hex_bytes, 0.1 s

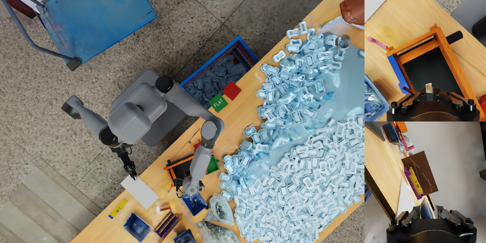R -300 1945 -449, 45 0 -90, -32 -93 -16, 27. L 36 1883 -410, -8 100 0, 3 0 100, 11. Camera 2011, 1 100 -4, 100 -1 0

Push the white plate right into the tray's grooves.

7967F070B7AF7A4890AF0800800800800800800FFF
